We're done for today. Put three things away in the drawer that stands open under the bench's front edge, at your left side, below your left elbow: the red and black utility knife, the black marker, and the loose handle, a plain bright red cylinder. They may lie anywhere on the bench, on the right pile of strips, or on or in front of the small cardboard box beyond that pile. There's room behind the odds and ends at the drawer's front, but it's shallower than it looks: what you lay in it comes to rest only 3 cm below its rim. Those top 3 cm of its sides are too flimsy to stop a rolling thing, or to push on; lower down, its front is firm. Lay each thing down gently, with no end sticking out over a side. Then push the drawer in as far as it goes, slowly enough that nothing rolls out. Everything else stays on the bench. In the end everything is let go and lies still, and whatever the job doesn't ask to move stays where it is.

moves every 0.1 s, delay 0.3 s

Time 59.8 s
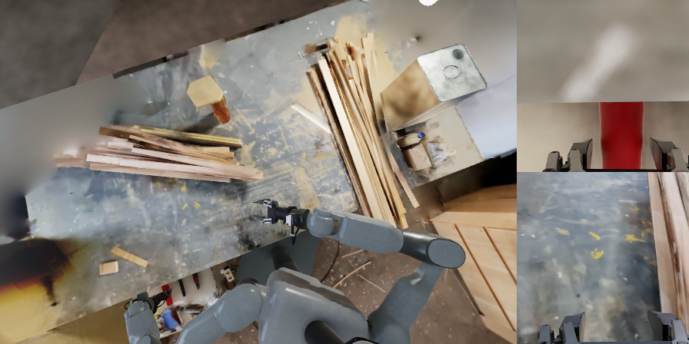C579 R495738252424564512498480598058e641675222 L366835136502600500593499536058e419688134

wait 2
L502476495
L504453489
L509451471
L516464462
L519470456
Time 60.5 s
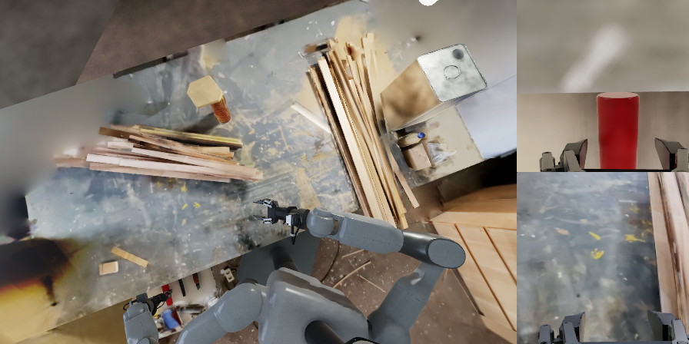C579 R495738252424564512498480598058e641675222 L367829135502600499593499536064e421684133

L517469455
L518469455
L519470453
L519470453
L518470452
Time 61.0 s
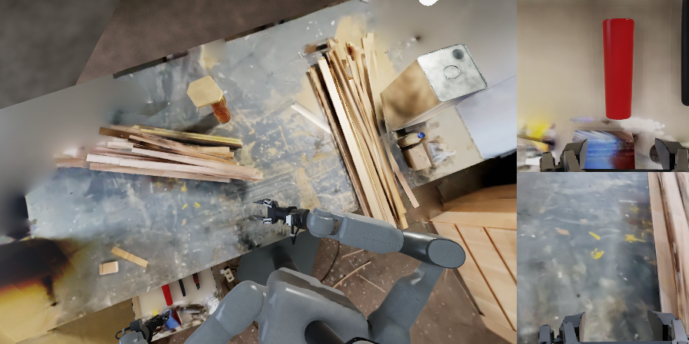C579 R495738252424564512498480598058e641675222 L374811115501600500593499536064e429666125

L517469452
L517469451
L510481470
L503494489
L500501503
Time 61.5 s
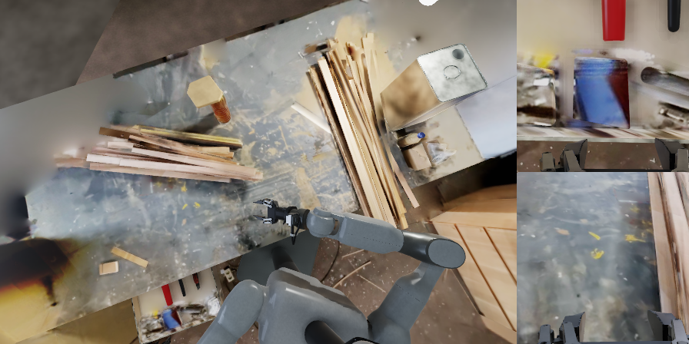C579 R495738252424564512498480598058e641675222 L384796092502600500594498535064e439657119

L500501502
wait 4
L503508498501500500500e500505497
L513529492503500502500e502519490
L529557485506500503500e504537483
L548580485509499503500e507553478
L559591491510499503500e510563480
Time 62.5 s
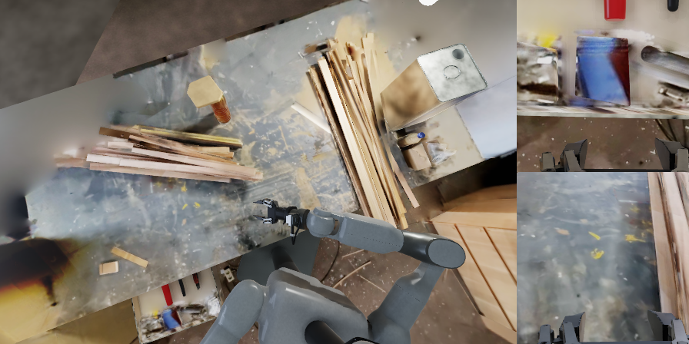C579 R495738252424564512498480598058e641675222 L386795086500600501594499535064e442659117

L567591502510499502500e512566484
L566581511509500502500e513561490
L556562515508500501500e511550495
L537538510505500500500e507532498
L514515501e503513500
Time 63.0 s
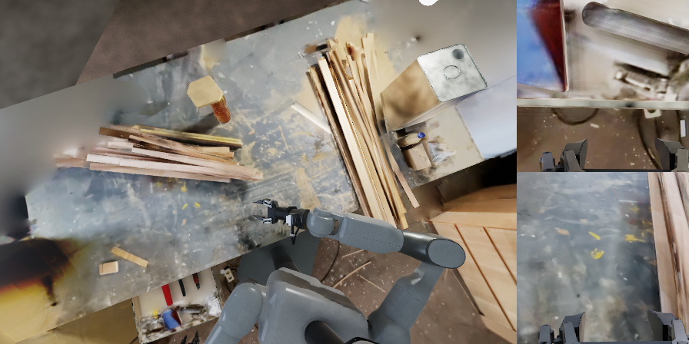C579 R495738252424564512498480598058e641675222 L410835084493598518594500535064e445684109

L502502497
L500499497
L501499498
L501499498
L501499498
